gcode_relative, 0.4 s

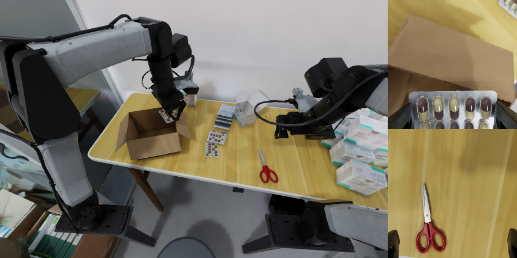R 234 -286 139, 28 2 -96, 1 -100 -1, 92. L 306 100 162, 4 -4 -100, -82 -58 -1, 69. Camera -86 -9 531, 65 6 -76, 6 -100 -3

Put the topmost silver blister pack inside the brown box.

T1 G91 G1 X3.7 Y-7.1 Z11.4 A-0.2 B0.0 C0.0 S98.2
T2 G91 G1 X-7.6 Y38.1 Z0.7 A2.4 B1.6 C-5.6 S64.8
